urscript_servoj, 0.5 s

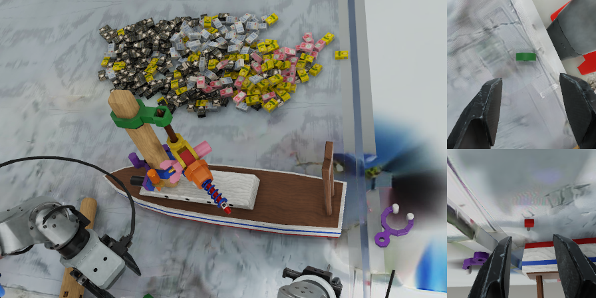R joints -27 -45 80 2 -85 13 48, 222 -168 22, 50 -10 -86, 23 97 2, 33. L joints -38 53 -65 26 3 -24 -59, 187 138 41, -25 -42 -87, -87 50 1, 45. Camera 0 -198 717, 53 25 -81, 14 -97 -21
servoj([-0.4741, -0.7885, 1.3977, 0.0297, -1.4880, 0.2328, 0.8422]) # right
rq_move(154) # right
servoj([-0.6682, 0.9308, -1.1273, 0.4503, 0.0539, -0.4252, -1.0370]) # left
rq_move(115) # left

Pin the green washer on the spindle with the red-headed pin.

servoj([-0.4806, -0.7520, 1.3946, 0.1189, -1.4715, 0.2269, 0.7912]) # right
rq_move(150) # right
rq_move(111) # left
